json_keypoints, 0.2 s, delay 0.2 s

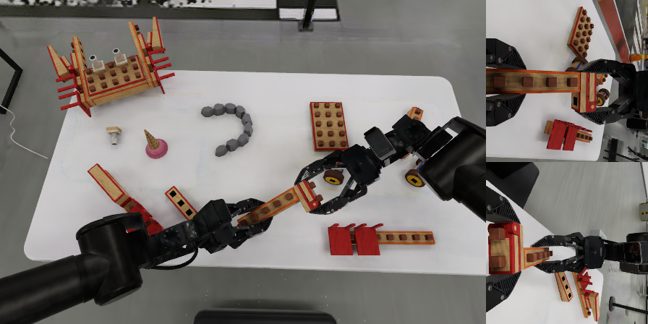R 389 -48 128, -38 78 -51, 90 44 1, 63. L 363 41 75, 38 -78 -50, -90 -44 0, 31. Camera 213 86 740, 39 1 -92, 2 -100 0
{"right": {"points": [433.7, -141.0, 188.8, 351.2, -66.0, 127.9, 426.1, -29.5, 128.4]}, "left": {"points": [317.7, 134.8, 134.3, 340.4, 29.9, 74.8, 386.5, 52.3, 75.0]}}

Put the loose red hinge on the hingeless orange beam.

{"right": {"points": [437.5, -147.2, 193.5, 374.5, -63.3, 131.6, 412.7, -45.0, 132.0]}, "left": {"points": [316.7, 139.6, 129.4, 352.7, 42.1, 68.7, 370.7, 50.8, 68.6]}}
